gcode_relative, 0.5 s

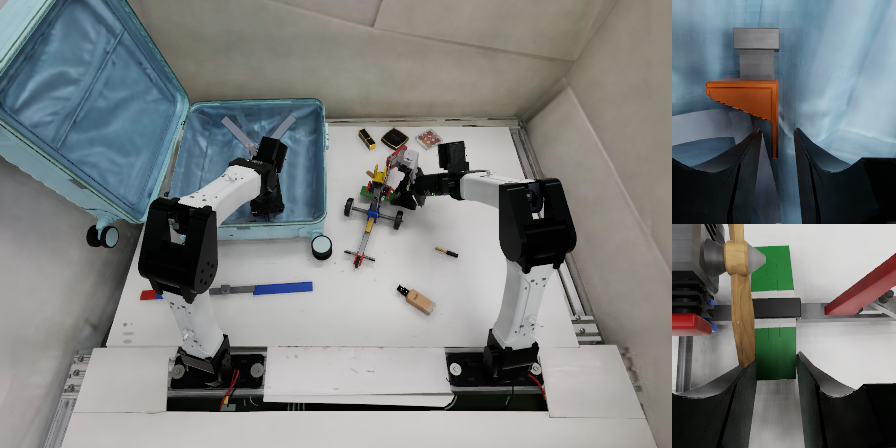R 451 -125 34, 28 82 -51, 94 -33 0, 32. L 392 226 53, 40 17 -90, 21 -97 -9, 28. Camera -115 39 850, 51 0 -86, -1 -100 -1

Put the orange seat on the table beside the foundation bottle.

T1 G91 G1 X0.0 Y0.0 Z0.0 A0.0 B0.0 C0.0 S21.4
T2 G91 G1 X0.6 Y2.0 Z0.2 A0.0 B0.1 C0.3 S0.0
